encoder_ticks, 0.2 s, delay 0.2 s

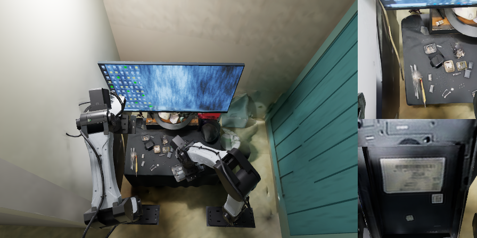R joints 42 102 56 -44 0 107, 210 -18 14, -1 0 -100, -91 -42 1, 97. L joints 14 77 99 -83 7 12, 282 257 322, 49 0 -87, 0 -100 0, 98. Camera -97 37 982, 53 -1 -85, 2 -100 2
2530,3205,2680,1543,2045,3269,97,2204,2928,3169,1107,2125,2185,98

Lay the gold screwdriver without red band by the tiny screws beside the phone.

2454,3173,2752,1438,2044,3227,55,2204,2928,3169,1107,2125,2185,98
